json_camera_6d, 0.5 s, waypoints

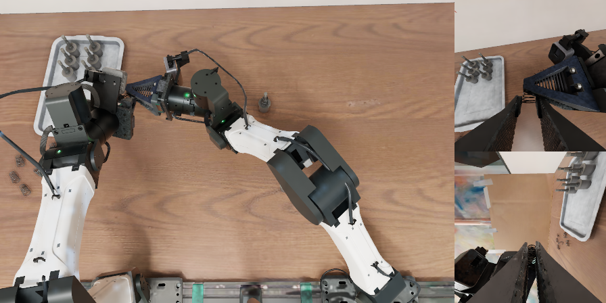R -202 -130 807, -98 -19 9, 2 32 95, 15. L -214 -106 795, 22 -53 82, 97 23 -11, 19. Camera 895, -3 -33 -94
{"right": {"position": [-0.202, -0.130, 0.807], "rotation": [0.208, -0.929, 0.307, 0.022, 0.318, 0.948], "gripper": 0.015}, "left": {"position": [-0.214, -0.106, 0.795], "rotation": [0.134, -0.818, -0.559, 0.966, 0.234, -0.110], "gripper": 0.019}}

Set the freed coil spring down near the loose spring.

{"right": {"position": [-0.202, -0.130, 0.807], "rotation": [0.200, -0.929, 0.312, 0.023, 0.323, 0.946], "gripper": 0.031}, "left": {"position": [-0.213, -0.106, 0.795], "rotation": [0.138, -0.817, -0.561, 0.964, 0.240, -0.111], "gripper": 0.012}}
